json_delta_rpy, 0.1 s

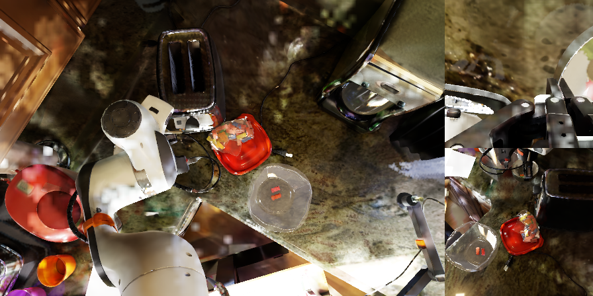R 550 76 86, -1 1 -100, -3 100 1, 3. Camera 384 -60 996, 13 -4 -99, -25 -97 0

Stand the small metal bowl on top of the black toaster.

{"arm": {"position": {"x": 2.0, "y": -3.6, "z": 24.7}, "grip": 0.00}}
